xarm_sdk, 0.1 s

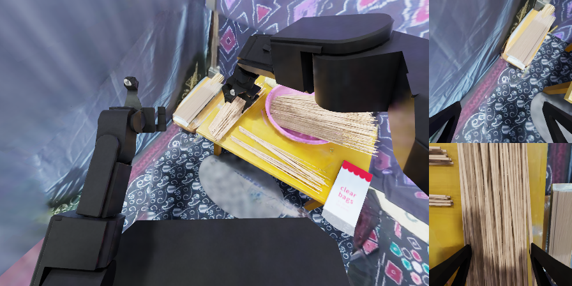R 673 -57 288, -12 23 -97, 59 80 12, 68. L 579 225 342, 66 0 -75, -1 -100 0, 99. Base. Camera 218 26 805, 50 -1 -86, -2 -100 0
right.set_servo_cartesian([673.0, -57.2, 288.1, 173.2, -13.4, 145.4])
right.set_gripper_position(577)
left.set_servo_cartesian([579.0, 225.5, 341.8, -179.8, -41.6, -0.5])
left.set_gripper_position(843)
base.move(0.0, 0.0, 0.0)

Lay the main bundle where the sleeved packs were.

right.set_servo_cartesian([674.1, -57.1, 281.3, 173.1, -13.4, 145.4])
right.set_gripper_position(522)
left.set_servo_cartesian([579.2, 225.5, 341.8, -179.7, -41.6, -0.6])
left.set_gripper_position(850)
